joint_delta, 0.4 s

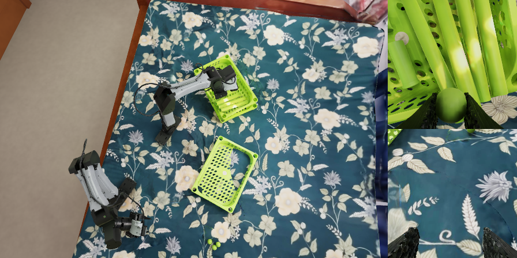R joints -32 45 32 -43 -40 -45, 229 -244 153, 70 32 -64, 42 -91 1, 55. L joints 62 91 83 -63 4 14, 175 534 188, 20 23 -95, 73 -69 -1, 24. Camera 334 4 1265, -16 24 -96, 84 55 0

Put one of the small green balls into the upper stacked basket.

R500500500500500500501 L594581557504513527496
